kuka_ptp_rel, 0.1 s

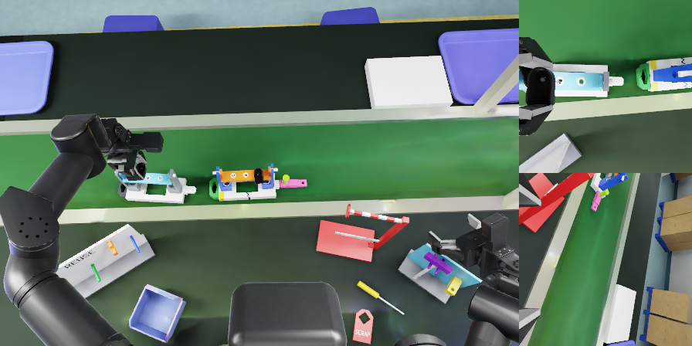R joints 23 -20 -42 -133 1 54 65, 354 -427 252, 75 33 -57, 40 -92 -1, 107. L joints -94 50 -121 -63 27 3 -66, 525 386 193, -5 -16 -99, -100 4 5, 45. Camera 76 23 1252, 38 2 -92, 1 -100 -2

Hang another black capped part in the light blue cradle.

L: PTP_REL {A1 0.20, A2 -0.09, A3 -0.01, A4 0.18, A5 0.02, A6 -0.12, A7 0.18}
L: GRIP(0.0)
